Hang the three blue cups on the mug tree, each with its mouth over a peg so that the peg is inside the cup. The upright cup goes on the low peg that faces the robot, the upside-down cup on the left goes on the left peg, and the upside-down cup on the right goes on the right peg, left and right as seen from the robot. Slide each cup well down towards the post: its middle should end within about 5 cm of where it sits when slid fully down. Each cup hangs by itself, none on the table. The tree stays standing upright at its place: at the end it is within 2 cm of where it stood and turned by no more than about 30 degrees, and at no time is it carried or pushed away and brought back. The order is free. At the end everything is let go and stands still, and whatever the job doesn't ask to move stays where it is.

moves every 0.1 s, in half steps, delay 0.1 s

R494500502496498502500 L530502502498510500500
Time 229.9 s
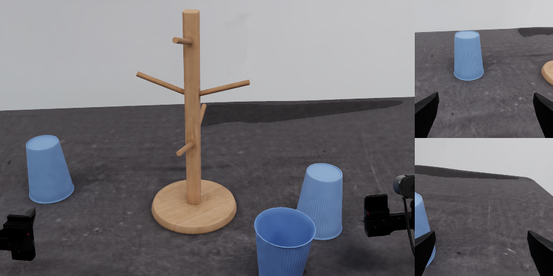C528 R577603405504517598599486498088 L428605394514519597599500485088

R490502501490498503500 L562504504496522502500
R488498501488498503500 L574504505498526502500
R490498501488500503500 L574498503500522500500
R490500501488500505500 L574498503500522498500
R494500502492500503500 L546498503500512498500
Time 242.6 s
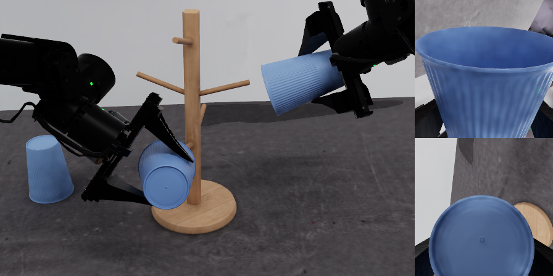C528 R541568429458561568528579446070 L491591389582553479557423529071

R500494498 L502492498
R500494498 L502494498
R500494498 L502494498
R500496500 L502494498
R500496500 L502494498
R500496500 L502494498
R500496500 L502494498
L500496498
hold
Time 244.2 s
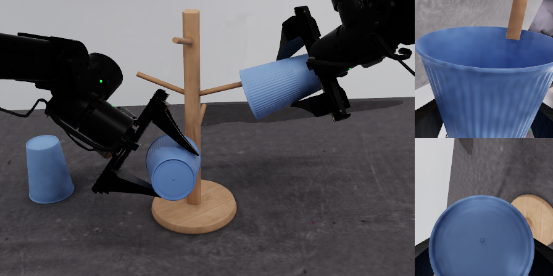C528 R531570430457562566531579446070 L493593398582553479557423528071

R465518516 L509520545
R471518514 L506520536
R475518512 L506518528
R481514511 L504514524
R489510507 L503510516
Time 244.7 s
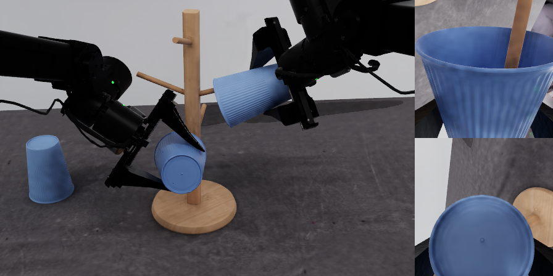C528 R522575432457562566530579446070 L495597407582553480557422528071

R492510505 L503510514
R494512506 L503510514
R491514507 L503512514
R491514507 L501512514
R492514505 L501512516
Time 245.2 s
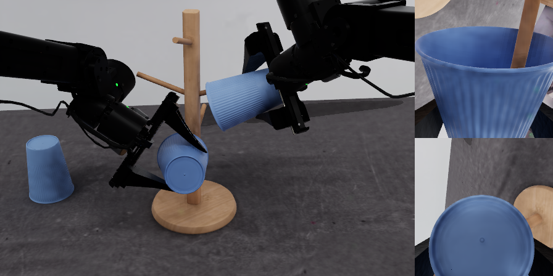C528 R519577433457561566530579446070 L496599410582553480557422528071

R496510504 L501510512
R500506504500502498519 L502506506500500500517
R502504504502502498519 L502502504500500500517
R502502504502502498516 L500502504500500500514
R502502504 L500504502
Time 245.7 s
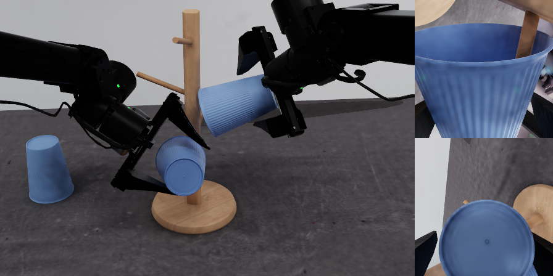C528 R518578433458561567530579447086 L496600412583553480556422527085

R504504502 L500504500
R504504502 L500504500
R504504502 L500506502
R504504502 L500506502
R504504502 L500504502
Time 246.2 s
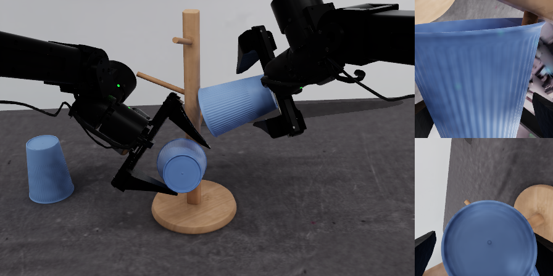C528 R518578433458561567530579447087 L496600412583553480556422527086

R502504502 L500504502
L500506500
L500506500
L500506502
L500504502
L500504500
L500506500
L500506502
L500506502
L500506500
L500506500
L500506502
L500506502
L498506500
L500506500
L500506502
L500506502
L500506500
L500504500
L500506502
L500506502
L500504500
L500506500
R504498494 L472496506
R509496487 L443486510502500502500
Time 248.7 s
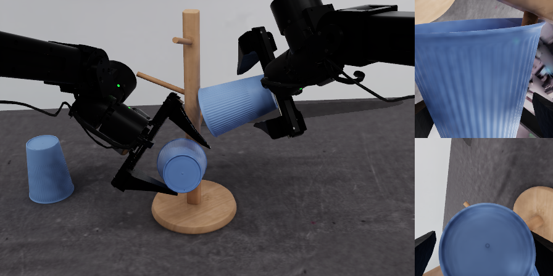C528 R518578434459561567530579447087 L496600412583553480556422527086

R509492483 L425484515508498507500
R509492483 L423488513513496511500
R509496487 L435492510515498513500
R511492483 L437504512523496520500
R513488479 L437518514528494526500
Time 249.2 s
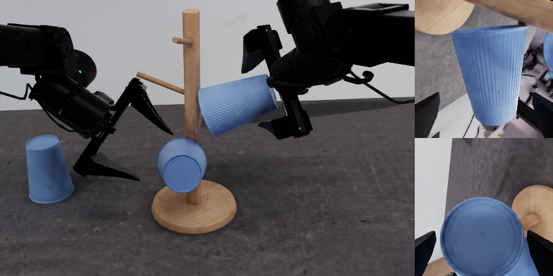C528 R520577431458561568530579447087 L480595416581557487559422522086

R516486475 L437526518532492528500
R518486475 L440530522534492528500
R518484473 L442530524534492528500
R520482471 L442526526534492530500
R520482471 L440526526534492530500
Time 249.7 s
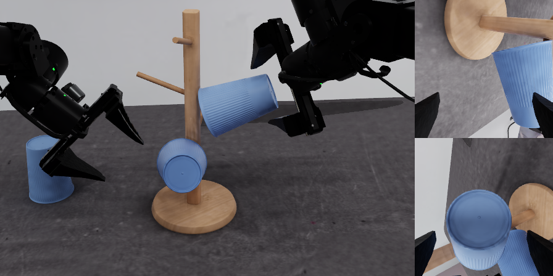C528 R523573426458561568530579447087 L467600419568573508572431507086

R520480473 L440526528534492530500
R522478473 L438522530532492530500
R524478474 L438520530532492532500
R522480471 L438518532532492532500
R522482471 L438516532534492532500
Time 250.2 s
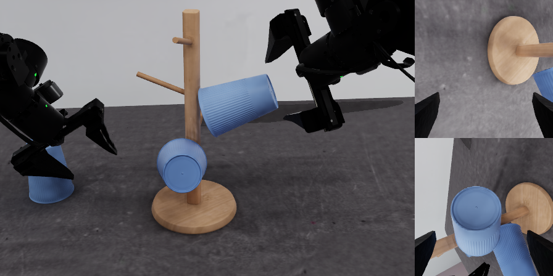C528 R528568420459561568529579447087 L454605424550581530586448496086

R522482471 L436514534534492532500
R522482471 L435510536532492534500
R522482471 L433506536532492534500
R522484471 L433502536530492534500
R513490481 L456500525520494523500
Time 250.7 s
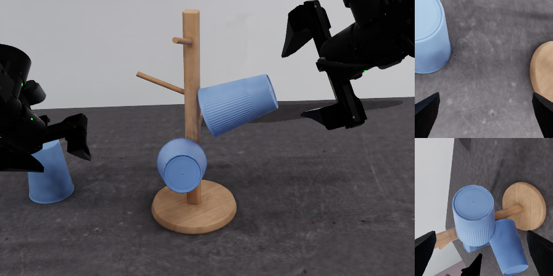C528 R533564414459561568529579447087 L440608430529581551595472490086

R513492483 L460500523519494521500
R513490481 L460500521519494519500
R513488481 L456498523519494521500
R509492487 L469496518513494515500
R507494488 L473498514511496513500
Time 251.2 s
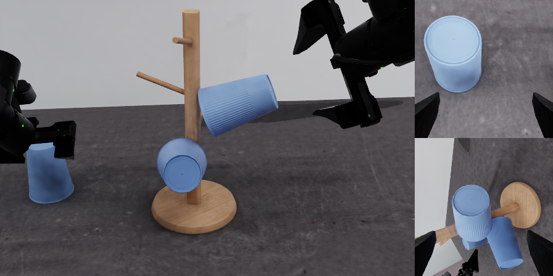C528 R536562411459561568529579447087 L432608434516576562599488489086

R507494488 L475500512509496513500
R507494488 L475500512509494513500
R505494488 L477498513509494511500
R505494488 L475498510509494511500
R505492490 L475496510509494511500
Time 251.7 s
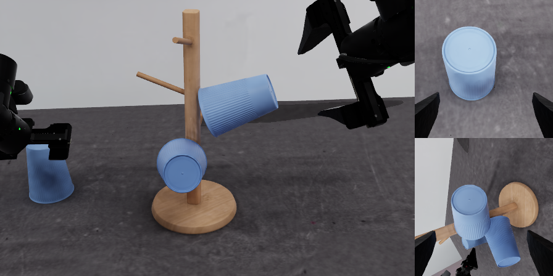C528 R537562409459561568529579446087 L428608437510573567599496489086

R507492490 L477498511509494509500
R505494492 L483498509506496506500
R502496494 L490498505504496504500
R500498496 L492498503
R500498496 L492498503
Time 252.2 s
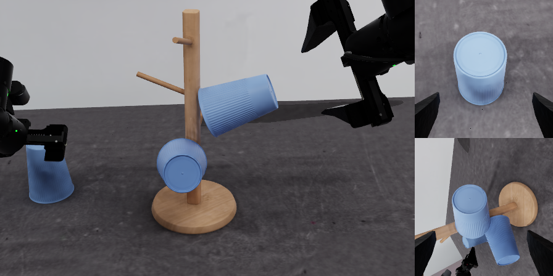C528 R538561408459561568529579447087 L426607438507571570600500490086

R500496496 L494500504
R500498496 L494500504
R500498496 L494500504
R500496494 L494500504
R500498494 L494500504
R500498496 L494500502
R500498496 L494500504
R500498496 L494500504
R500498496 L494500504
R500498496 L494500504
R500498496 L494500504
L496500502
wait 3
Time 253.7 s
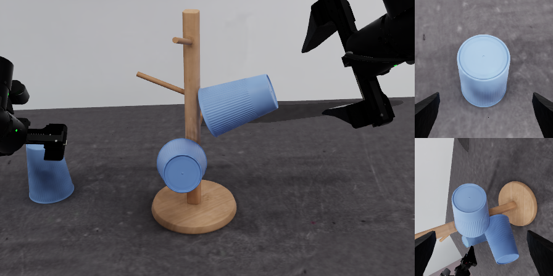C528 R538561408458561568530579447087 L425607438506571571600501491086

L499516518
L498530536
L499538546504500500500
L501530546506500498500
L501522540506500498500
L500518534
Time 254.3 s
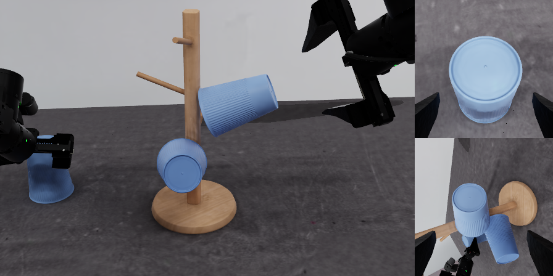C528 R538560408458561568530579447087 L425616446505571570600501491086

L500514528
L501512522
L501510518504498500500
L499506514
L501506514
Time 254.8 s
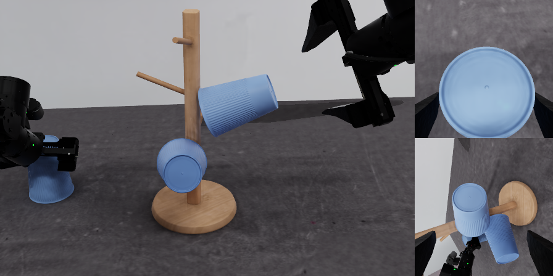C528 R538560408458561568530579447087 L425620451505569572600501492086

L499508514
L501508514
L501508514
L499504510502500498460
L500500506502500498460
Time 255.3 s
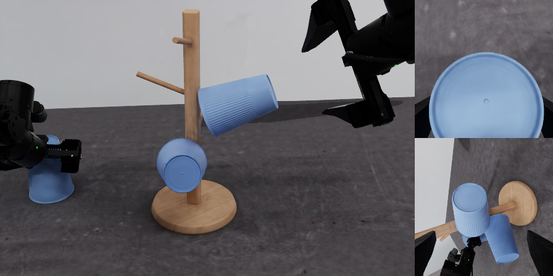C528 R538560408458561568530579447087 L425622453505569572600501492080

L500498504502500500460
L500498502500500500460
L500498502500500500460
L500500502500500500460
hold
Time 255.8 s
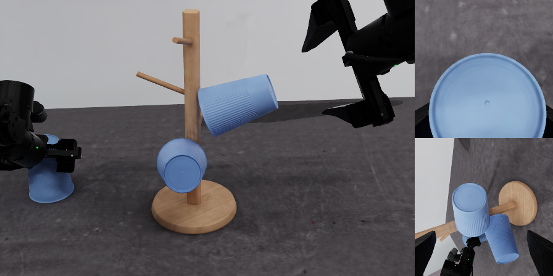C528 R538560408458561568530579447087 L425622454505569573600501492071

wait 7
L506470498496498494490
L512440499495496488490
L522424497490492475490
L532430494484492465490
L537444486479490458490
L539450485477490458490
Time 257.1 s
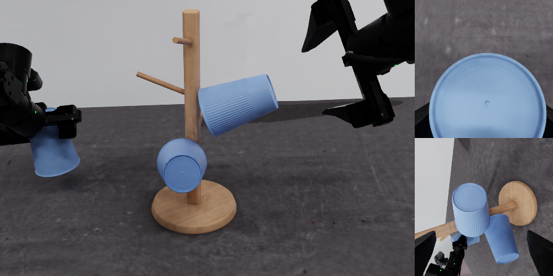C528 R538560408458561568530579447087 L429607455512571569599486498071

L539450485477488458490
L539450487477488458490
L539454485477488458490
L537454484477490458490
L537452484477490458490
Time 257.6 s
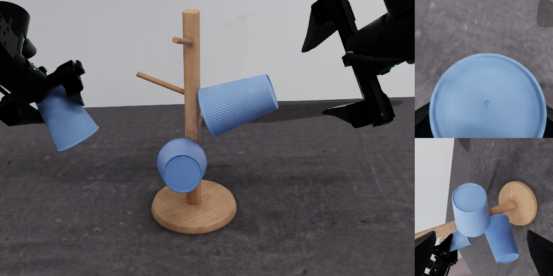C528 R538560408458561568530579447087 L438593454529574560589456511071

L537452484477488458490
L537450482477488458490
L537450482477488458490
L537448480477490458490
L535448480477490458490
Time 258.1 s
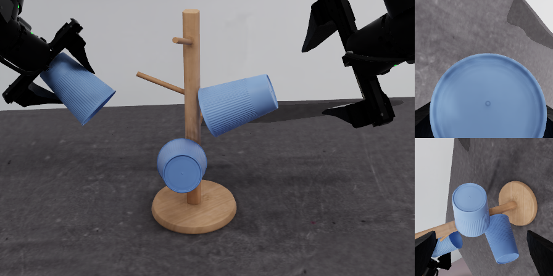C528 R538560408458561568530579447087 L446579451547571553569433528071

L535450482479490460490
L533450482479490460490
L521470487486494475490
L511490493491498489490
L504502496
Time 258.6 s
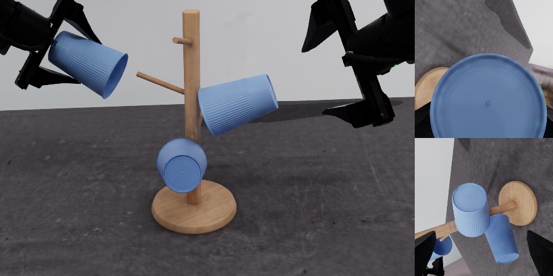C528 R538560408458561568530579447087 L453569449560563548548423541071

L504502496
L502500496
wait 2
L527508492
L551516487500500496490
L567520484
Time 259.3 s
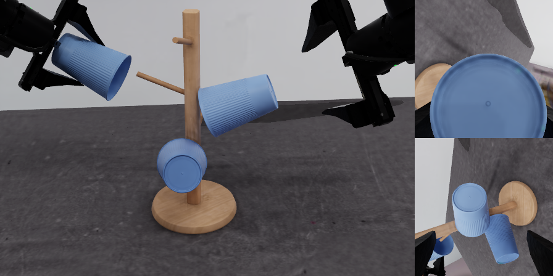C528 R538560408458561568530579447087 L456570448561564547548423543071

L563518490
L551514493
L538514497
L528514498
L524514498
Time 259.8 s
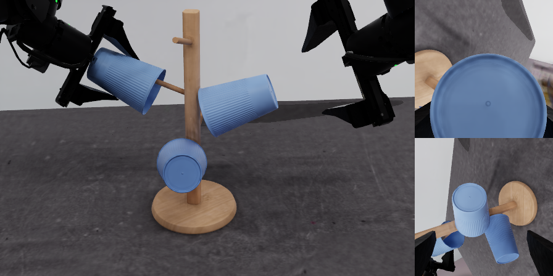C528 R538560408458561568530579447087 L470575445562563547547423542071

L520512497
L514508499
L510506499
L508508499
L510508499
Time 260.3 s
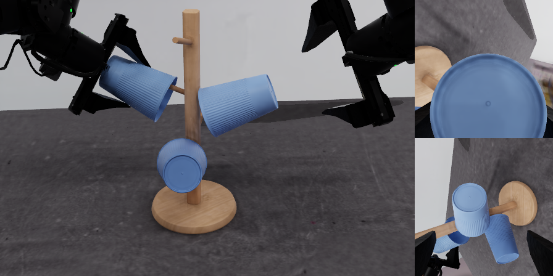C528 R538560408458561568530579447087 L474578444562563547547422543071

L510508501
L510508499
L506506498
L502502500500500500517
L498500502502500500517
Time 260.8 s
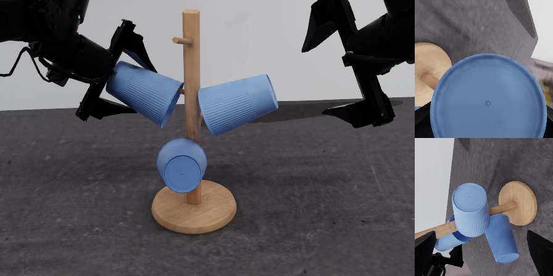C528 R538560408458561568530579447087 L476579443562563547547422543071

L498500502502500500515
hold
hold
hold
hold
hold
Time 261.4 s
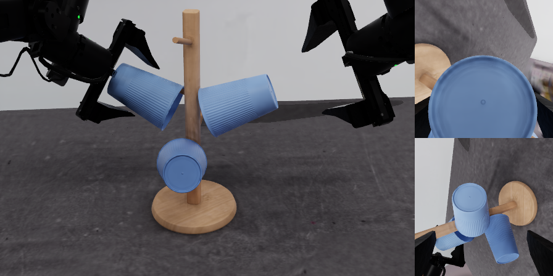C528 R538560408458561568530579447087 L476579443562563547546422542086

hold
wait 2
L481488485
L462478471
L447460456
L439452448
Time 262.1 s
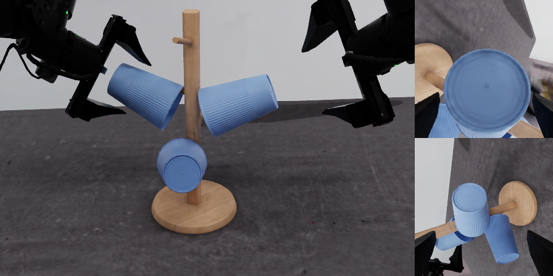C528 R538560408458561568530579447087 L471576440562562548546422541086

L443458446
L453464451
L463472459
L476482472
L482484477
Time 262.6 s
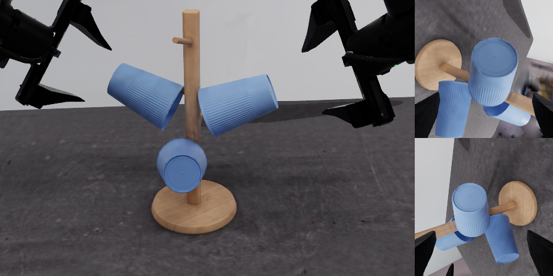C528 R538560408458561568530579447087 L459567430561562549546422542086

L482486477
L482484477
L487486481
L491488483
L491490485
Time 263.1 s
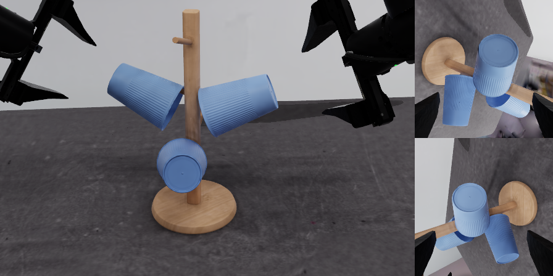C528 R538560408458561568530579447087 L454564426562562548546422542086

L491490487
L493490487
L493490487
L497492490
L501496492
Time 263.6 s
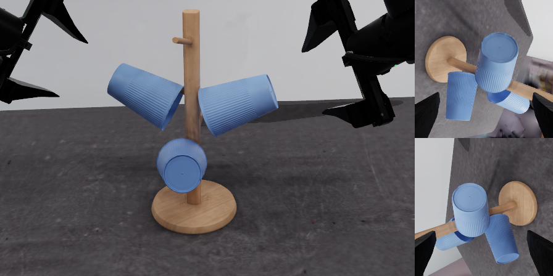C528 R538560408458561568530579447087 L452562424562563548546422542086

L502496494
L502498496
L502498496
L502498496
L502498496
L502498496
L502498496
L502498496
L502498496
L502498496
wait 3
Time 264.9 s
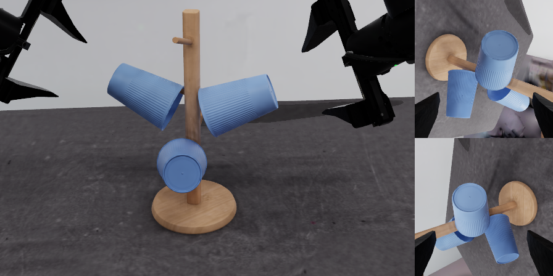C528 R538560408458561568530579447087 L452562423562562547546422542086

hold
hold
hold
hold
hold
